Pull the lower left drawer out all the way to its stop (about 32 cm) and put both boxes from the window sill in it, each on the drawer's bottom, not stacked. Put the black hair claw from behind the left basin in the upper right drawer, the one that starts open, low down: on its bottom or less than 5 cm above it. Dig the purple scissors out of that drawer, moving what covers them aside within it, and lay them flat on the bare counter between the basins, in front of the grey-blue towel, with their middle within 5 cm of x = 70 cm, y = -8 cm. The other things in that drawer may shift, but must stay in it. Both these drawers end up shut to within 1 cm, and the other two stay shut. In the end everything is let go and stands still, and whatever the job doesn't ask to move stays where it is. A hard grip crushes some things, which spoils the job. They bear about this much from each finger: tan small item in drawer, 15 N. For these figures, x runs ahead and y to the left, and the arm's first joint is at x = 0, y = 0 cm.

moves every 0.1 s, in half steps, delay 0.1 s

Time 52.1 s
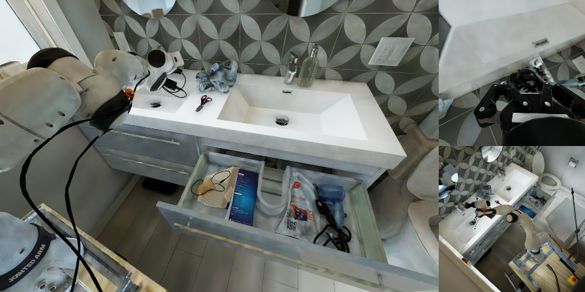C546 R425602514490547588411456513069e415550351

hold
hold
R501484476497500497490
R501468449493500495490
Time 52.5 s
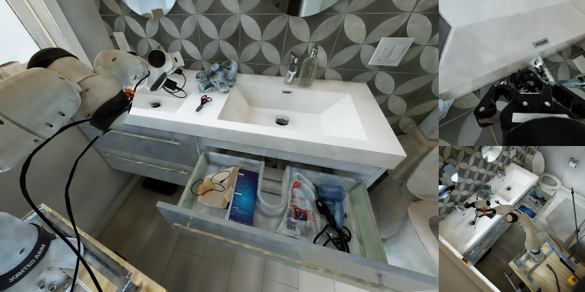C546 R425602514490547588411456513069e415549351

R506458424488500492490
R513454405484500490490
R519456392480500488490
R510472407482498491490
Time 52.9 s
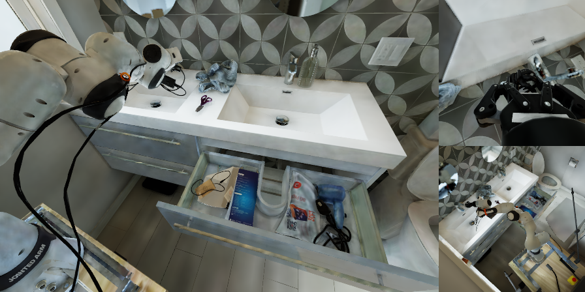C546 R427596507493549587410460516069e418538347

R512478406477500488490
R515482406474500485490
R519478402472500482490
R506480424477498485490
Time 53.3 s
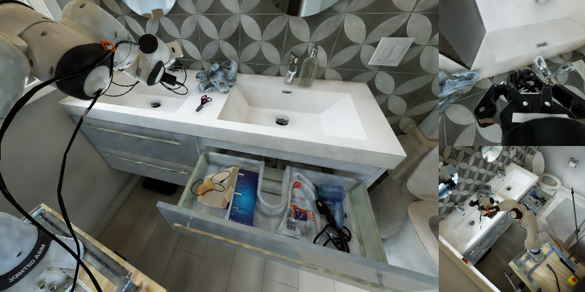C546 R433593495498557582408468521069e419523341

R508478423474498485490
R508482420473498484490
R513482416469498482490
R514480412466498479490
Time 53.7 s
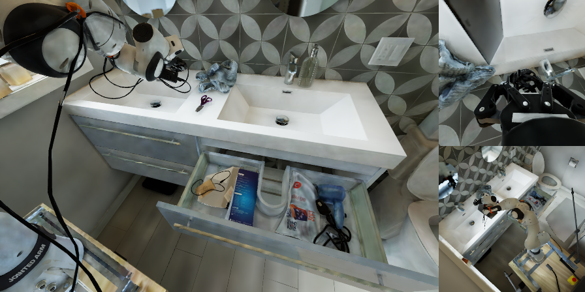C546 R441590484506565576406478525069e415511335

R513478410466498479490
R510478410468496478490
R507482410466496479490
R506488411466494479490
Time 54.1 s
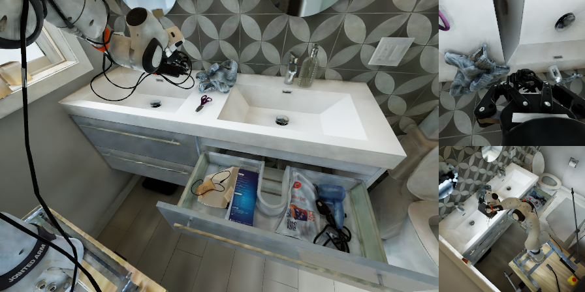C546 R450586472515573566405492530069e409500329

R506492411466494479490
R493498433473494484490
R491502434474494488490
R490506430472492489490
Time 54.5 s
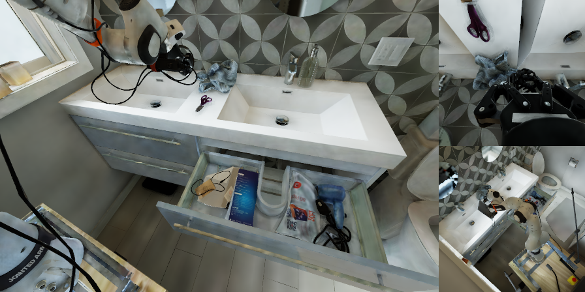C546 R457583459523579557406504533069e404493324

R496508422470492489490
R491508440475490489490
R491508437475490492490
R490510432476490494490
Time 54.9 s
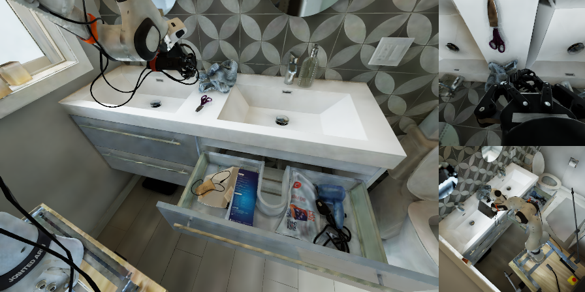C546 R462583448526583549406509534069e401489319

R496512422475490495490
R492512438478488495490
R491514434477486498490
R491516431477486501490
